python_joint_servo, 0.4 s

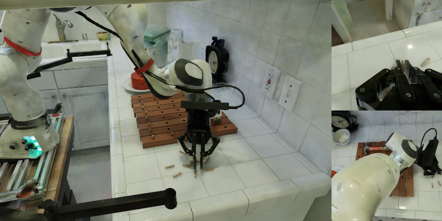R joints -12 34 -7 -105 -59 121 -50, 543 -362 26, -24 -75 -62, -95 31 0, 15. Camera 344 -796 500, 19 83 -52, 97 -23 0
arm.servo_j([-0.216, 0.590, -0.119, -1.828, -1.037, 2.109, -0.865])
arm.gripper.move(0.015)

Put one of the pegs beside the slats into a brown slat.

arm.servo_j([-0.214, 0.583, -0.118, -1.841, -1.035, 2.098, -0.866])
arm.gripper.move(0.014)
